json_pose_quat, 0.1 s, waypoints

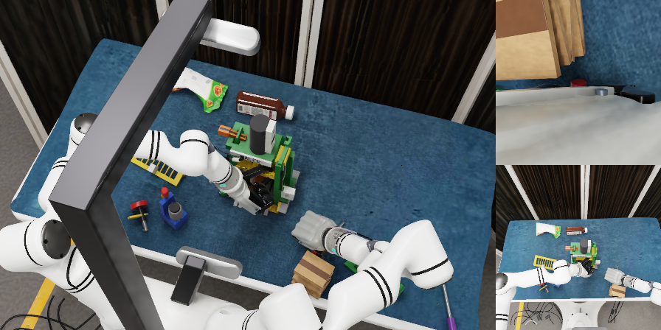R 336 -211 16, -17 -21 -96, 37 89 -26, 35, tips -14 73 141, -26 125 140, -27 81 80, -45 84 77, -63 89 72. L 446 -56 135, 89 -44 -13, -15 -1 -99, 17, tips 11 83 137, 24 119 137, 30 85 81, 49 88 78, 67 93 74. Camera -295 -242 1502, 47 16 -87, 31 -95 0
{"right": {"position": [0.336, -0.211, 0.016], "rotation": [0.060, -0.198, -0.971, 0.121], "gripper": 0.035, "thumb": [-0.014, 0.073, 0.141], "index": [-0.026, 0.125, 0.140], "middle": [-0.027, 0.081, 0.080], "ring": [-0.045, 0.084, 0.077], "little": [-0.063, 0.089, 0.072]}, "left": {"position": [0.446, -0.056, 0.135], "rotation": [0.328, -0.420, 0.623, -0.573], "gripper": 0.017, "thumb": [0.011, 0.083, 0.137], "index": [0.024, 0.119, 0.137], "middle": [0.030, 0.085, 0.081], "ring": [0.049, 0.088, 0.078], "little": [0.067, 0.093, 0.074]}}

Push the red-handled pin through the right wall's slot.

{"right": {"position": [0.335, -0.212, 0.015], "rotation": [0.060, -0.205, -0.970, 0.118], "gripper": 0.023, "thumb": [-0.014, 0.078, 0.139], "index": [-0.026, 0.120, 0.138]}, "left": {"position": [0.446, -0.056, 0.134], "rotation": [0.334, -0.420, 0.621, -0.572], "gripper": 0.000, "thumb": [0.010, 0.083, 0.138], "index": [0.024, 0.118, 0.136]}}
